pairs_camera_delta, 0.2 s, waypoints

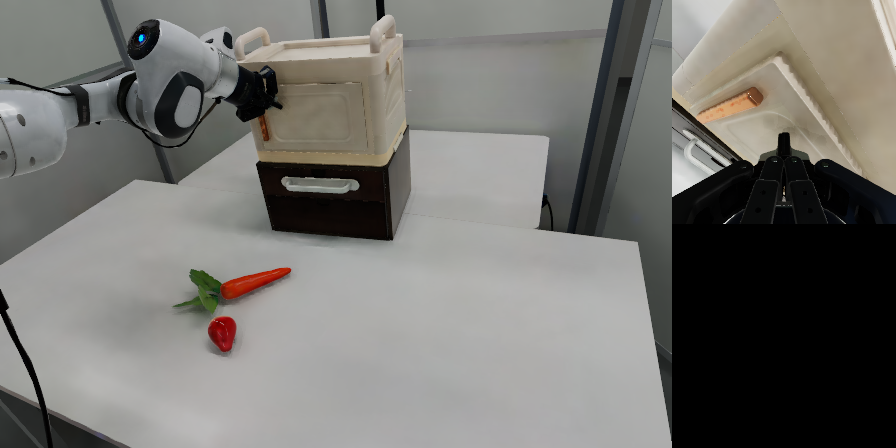R -134 -269 983, 49 5 87, 58 -77 -28, 0. Camera 667, -13 -83 -55

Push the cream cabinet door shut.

position x=+10 y=-10 z=+7 rotation rx=+0.6 ry=+1.9 rz=-2.9
